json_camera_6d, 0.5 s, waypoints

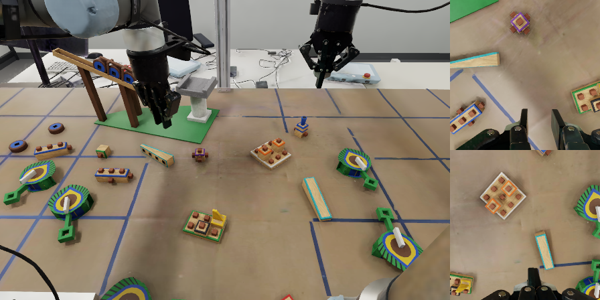R 221 -158 591, -4 81 59, 99 10 -7, 0. L -148 -69 604, 3 76 65, 78 39 -49, 27. Camera 587, -1 -75 -67
{"right": {"position": [0.221, -0.158, 0.591], "rotation": [0.115, -0.578, 0.808, 0.993, 0.099, -0.070], "gripper": 0.000}, "left": {"position": [-0.148, -0.069, 0.604], "rotation": [0.628, -0.520, 0.579, 0.778, 0.391, -0.492], "gripper": 0.027}}

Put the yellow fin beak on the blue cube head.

{"right": {"position": [0.221, -0.158, 0.591], "rotation": [0.115, -0.578, 0.808, 0.993, 0.099, -0.070], "gripper": 0.000}, "left": {"position": [-0.055, 0.067, 0.613], "rotation": [0.989, -0.148, -0.019, 0.080, 0.632, -0.771], "gripper": 0.027}}
